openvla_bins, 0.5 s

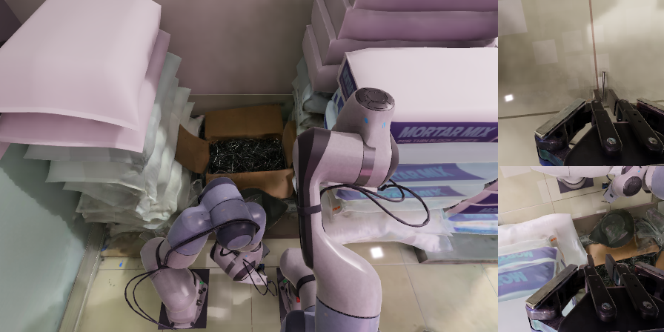R 223 38 764, 0 46 89, -99 -13 7, 24. L 4 520 1278, -3 63 77, -100 -8 3, 18. Camera 1379, 2 -54 -84

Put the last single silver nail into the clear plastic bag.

128 128 128 128 128 128 71 128 128 128 128 128 128 53
